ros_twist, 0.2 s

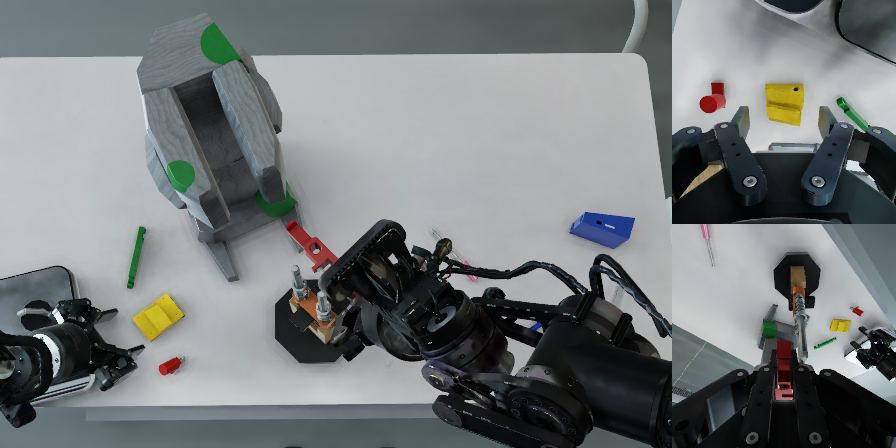R 295 -8 362, 30 27 -92, -72 70 -3, 14. L 287 338 60, 32 -38 -87, 76 65 0, 66. Camera 141 18 1183, 28 1 -96, 2 -100 0

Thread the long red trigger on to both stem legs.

right_twist: {linear: {x: -0.043, y: 0.075, z: 0.032}, angular: {x: 0.16, y: 0.00, z: 0.12}}
right_gripper: {position: 0.000}
left_twist: {linear: {x: 0.000, y: 0.000, z: 0.000}, angular: {x: 0.00, y: 0.00, z: 0.00}}
left_gripper: {position: 0.066}
